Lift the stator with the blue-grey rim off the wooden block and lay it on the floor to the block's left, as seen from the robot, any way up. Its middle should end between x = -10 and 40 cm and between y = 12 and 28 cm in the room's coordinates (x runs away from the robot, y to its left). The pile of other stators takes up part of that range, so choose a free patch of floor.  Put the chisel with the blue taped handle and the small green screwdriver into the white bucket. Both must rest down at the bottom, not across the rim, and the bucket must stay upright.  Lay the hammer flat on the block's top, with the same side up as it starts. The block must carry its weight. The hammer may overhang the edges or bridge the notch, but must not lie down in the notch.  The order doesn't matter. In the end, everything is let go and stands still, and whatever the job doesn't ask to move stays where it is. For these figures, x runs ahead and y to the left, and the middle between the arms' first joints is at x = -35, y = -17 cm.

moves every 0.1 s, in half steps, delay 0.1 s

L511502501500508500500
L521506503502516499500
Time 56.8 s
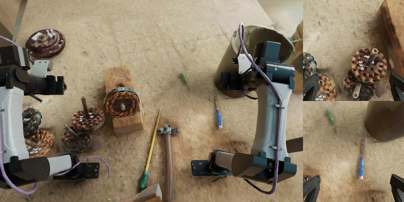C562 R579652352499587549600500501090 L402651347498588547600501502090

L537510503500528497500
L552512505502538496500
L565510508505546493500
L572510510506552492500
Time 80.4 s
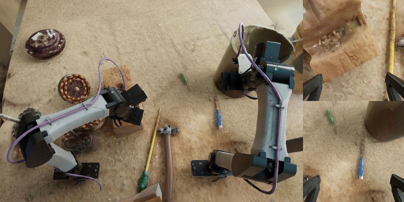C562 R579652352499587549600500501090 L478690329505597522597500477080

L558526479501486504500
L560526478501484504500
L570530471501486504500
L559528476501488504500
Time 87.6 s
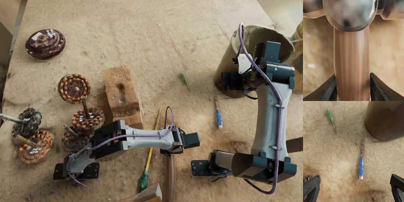C562 R579652352499587549600500501090 L522723306499598518600502499039

L503402500
L494412500
L490434498
L492448499
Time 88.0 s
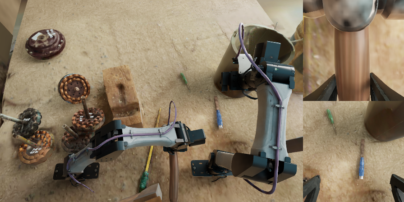C562 R579652352499587549600500501090 L524715306497598518600503499039

L496456501
L501458502
L504458502503502495490
L507458502505502493490
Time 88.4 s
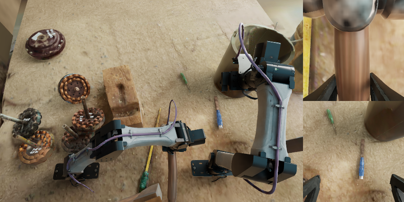C562 R579652352499587549600500501090 L522714306495598518600505499039

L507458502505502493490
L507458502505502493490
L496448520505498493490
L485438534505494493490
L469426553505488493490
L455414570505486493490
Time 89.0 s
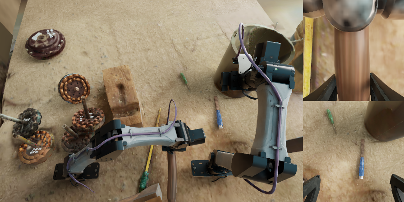C562 R579652352499587549600500501090 L521714308494598518600506501039

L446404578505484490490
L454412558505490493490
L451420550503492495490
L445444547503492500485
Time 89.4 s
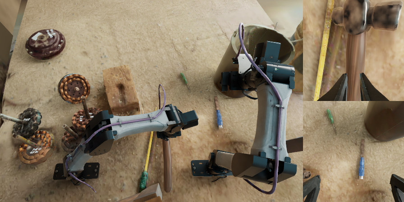C562 R579652352499587549600500501090 L515703320498598519599500512000

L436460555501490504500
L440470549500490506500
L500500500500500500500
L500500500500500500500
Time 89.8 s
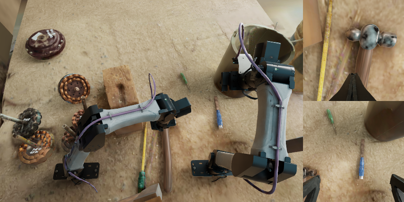C562 R579652352499587549600500501090 L509699328496598519598500519000

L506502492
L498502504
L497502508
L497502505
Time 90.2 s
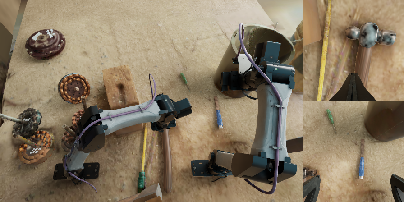C562 R579652352499587549600500501090 L510699326497598519599500517000

L497502505
L497502505
L506514495500504500520
L513526484501508502520
L519542473500514503538
L521554463500516506524
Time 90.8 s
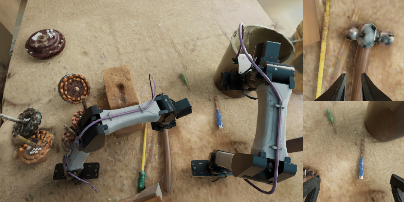C562 R579652352499587549600500501090 L511700325498598519599499516030

L523564462500520506537
L523570465501520507525
L516584476500516506516
L512596487501512504500
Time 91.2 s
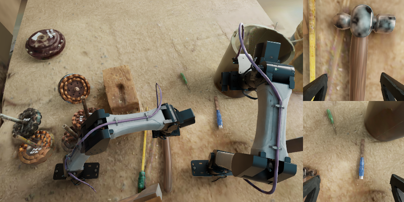C562 R579652352499587549600500501090 L515708319498598519600500507068

L505580493501508504500
L504576499
L506572500
L504566499
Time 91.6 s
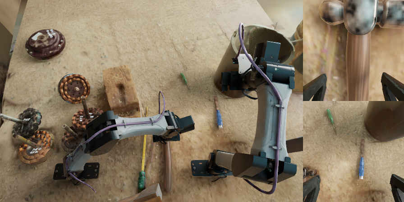C562 R579652352499587549600500501090 L516718318498598519600501506070

L502564499
L502550499
L499540498
L496534498501504502492
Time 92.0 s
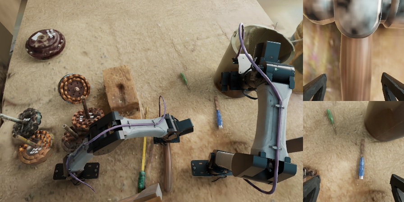C562 R579652352499587549600500501090 L516725318499598519600500506070

L493534498501504504492
L492532497500504506460
L492526497500504506460
L492522497500504506460
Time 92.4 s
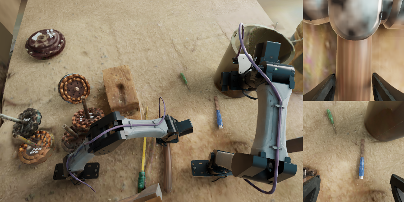C562 R579652352499587549600500501090 L517726318500598519600499506038

L489522496500504506463
L489522496500504506463
L489522496501504507462
L492502497501504507490
L495482497501504507490
L504442499500504506490
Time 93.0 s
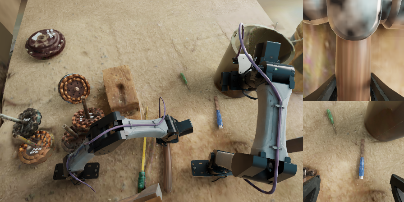C562 R579652352499587549600500501090 L517726318499598519600499506038

L511404501500504506490
L518390503
L515396503
L499434496
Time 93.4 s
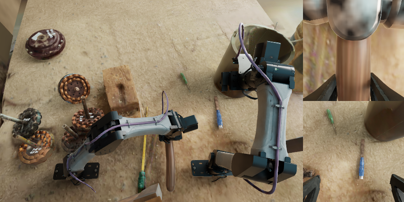C562 R579652352499587549600500501090 L521714320500598520600498506038

L485464492499504508490
L485480492499504508490
L493480495
L502480499
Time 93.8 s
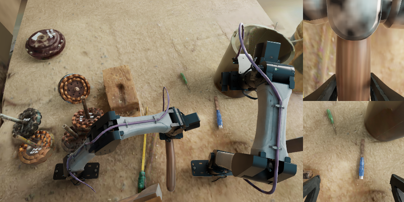C562 R579652352499587549600500501090 L519712319496598518600503506038

L504480499
L506480500
L504484499
L503484500
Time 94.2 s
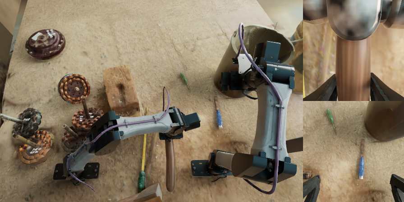C562 R579652352499587549600500501090 L519711319496598518600503506038

L503486500
L503486500
L490478516503506497490
L479472531503510497490
L462464551503506497490
L450450567502500496490
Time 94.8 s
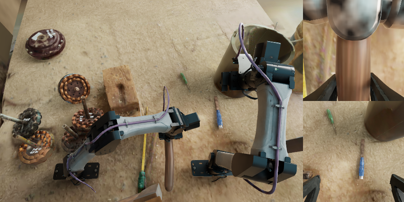C562 R579652352499587549600500501090 L517713320494598518600506502038

L449432576503496492490
L453420574504494489490
L450420567505496490490
L446426563503496495490
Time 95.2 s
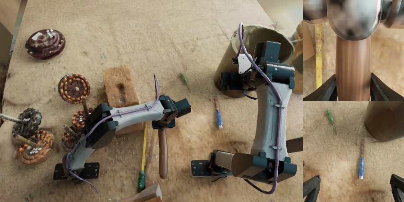C562 R579652352499587549600500501090 L509708333494598518600504509038

L457440542
L456440543502498496490
L457434548502496493490
L452424557503496492490
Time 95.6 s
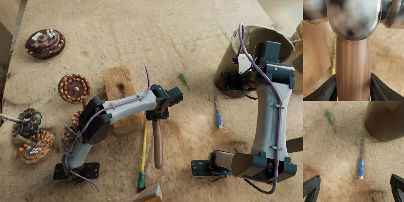C562 R579652352499587549600500501090 L502706341491598517599507512038

L462424548505496490490
L461420552506496489490
L459422551506496489490
L452420557505496490490
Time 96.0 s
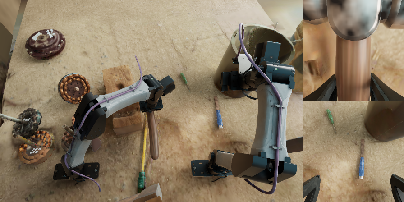C562 R579652352499587549600500501090 L496702350491598516598506517038

L460428545506496492490
L450432546505496493490
L444440543505496493490
L437438549505496493490
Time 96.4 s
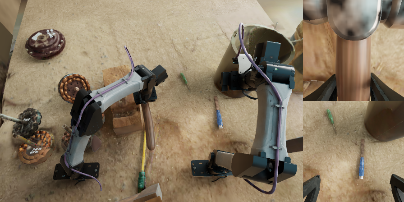C562 R579652352499587549600500501090 L488699358490598515597506522038

L452440539506496492490
L446442538508496491490
L442448534508496491490
L431452536509496492490
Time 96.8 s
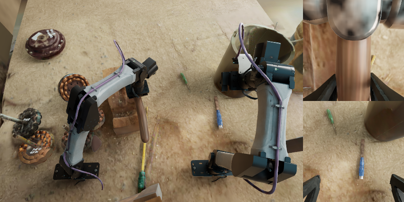C562 R579652352499587549600500501090 L479697365490598514596506527038

L446458526509498492490
L440466528509496492490
L438474529509496492490
L434476530509496492490
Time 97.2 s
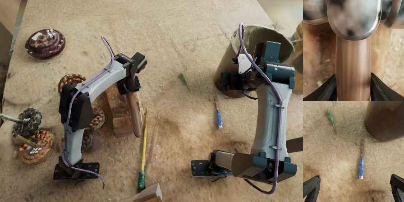C562 R579652352499587549600500501090 L468697370489598513595507531038

L448472526511498491490
L456474525511498491490
L466478519509500492490
L472480516509500492490
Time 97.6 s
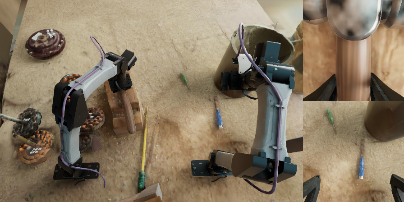C562 R579652352499587549600500501090 L459698374489598514594506535038

L479490510508502493490
L484496506508502493490
L490500501506502495490
L492498497
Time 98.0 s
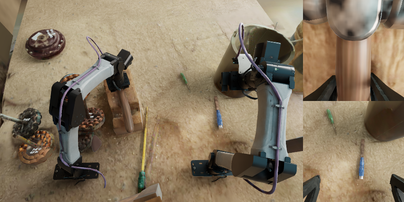C562 R579652352499587549600500501090 L457699376490598517594503535038

L492502497
L492506494
L492512494
L492518494
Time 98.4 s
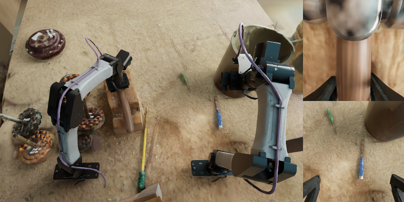C562 R579652352499587549600500501090 L457699375492598517594501535038

L492518494
L492516494
L490516495
L490516495
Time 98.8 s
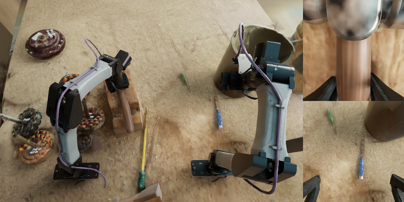C562 R579652352499587549600500501090 L457700375493598518594500535038

L492516494
L492516494
L492516494
L492516494
L492516494
L493516495497502503530
L493516495497502503530
L493516495497502503528
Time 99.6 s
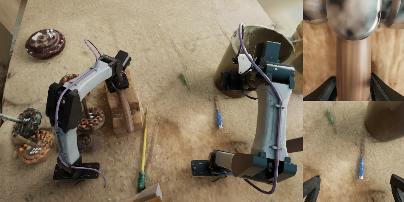C562 R579652352499587549600500501090 L457700375493598518594500535066

L493512498
L496508501
L496508501
L496510501
L496508501
L496508501
L496510501
L496510501
L496510501
L494510500
L496508501
L494508500
L494508500
L494508500
L494508500
L494508500
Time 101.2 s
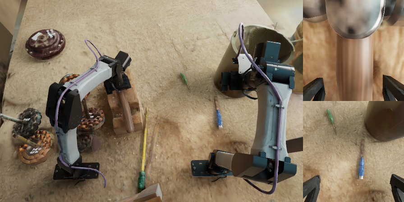C562 R579652352499587549600500501090 L457701375493598518594501534068

L494508500
L494508500
L496488498
L496466498
L505438472500502503500
L515410450501506502500
L524424424504508502496
L530434409506510500500
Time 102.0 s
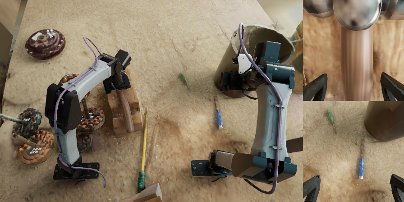C562 R579652352499587549600500501090 L458694370492598517595502531067

L529456404507508499500
L515478429
L515488434504502502500
L521488432506502500500
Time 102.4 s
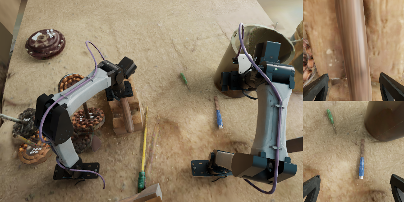C562 R579652352499587549600500501090 L462690357493598519597502525064

L526486420508504501500
L526478441510502497500
L526478444512502495494
L524484442510500497494
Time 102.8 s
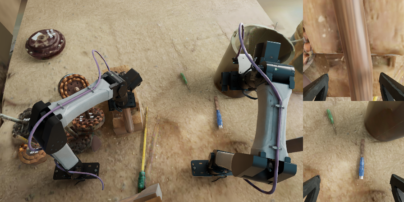C562 R579652352499587549600500501090 L466690345493598520598503519062

L526488425510502497500
L524486439507502496500
L521486442509500495500
L522488439510500497500
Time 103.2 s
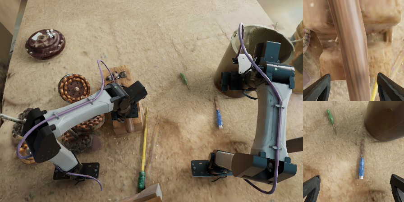C562 R579652352499587549600500501090 L470690334494597523599503515059

L523494425509502498500
L522490439507500496500
L520494443507498496495
L520502441509498498495
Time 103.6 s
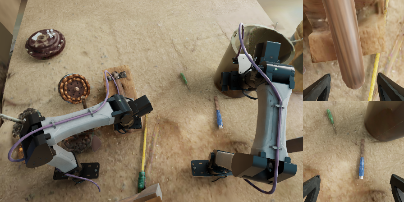C562 R579652352499587549600500501090 L474691323495597525599502510057

L524508427509502498500
L521502442507500496500
L522508452509498495500
L525516452509498495500
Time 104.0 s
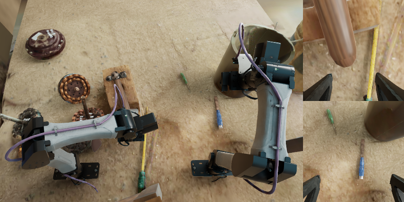C562 R579652352499587549600500501090 L479694312496596527600503505054

L530530440510502497500
L526524451507502496500
L527534464507500496495
L525540474507498499495
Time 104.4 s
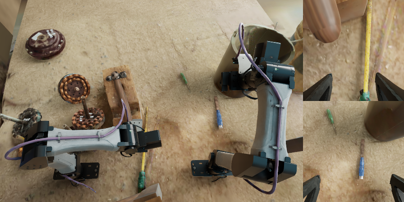C562 R579652352499587549600500501090 L483698303499595530600501500052

L523544472507500499500
L525540471
L521532479506500498500
L516518488
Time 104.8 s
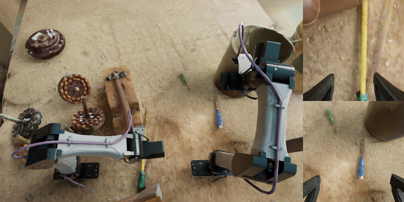C562 R579652352499587549600500501090 L486704299499595532600502498050

L512516492
L509516492
L508518491504500502500
L505520490
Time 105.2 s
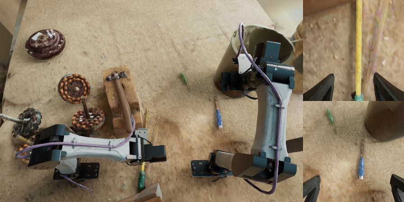C562 R579652352499587549600500501090 L488707297500595532600501498050

L505518490
L506518492
L505516493
L502512496
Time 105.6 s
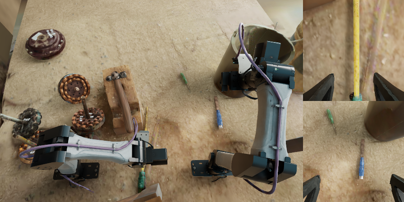C562 R579652352499587549600500501090 L489709296500595533600501497050

L499506498
L499504498
L496502498
L496502498
L496502498
L496504498
L496504498
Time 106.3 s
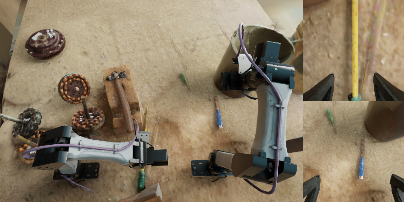C562 R579652352499587549600500501090 L489709296501594533600500497050

L496504498
L496504501
L496504501
L497502500
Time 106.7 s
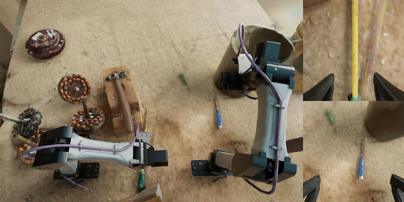C562 R579652352499587549600500501090 L489710296500594533600501497050

hold
hold
hold
hold
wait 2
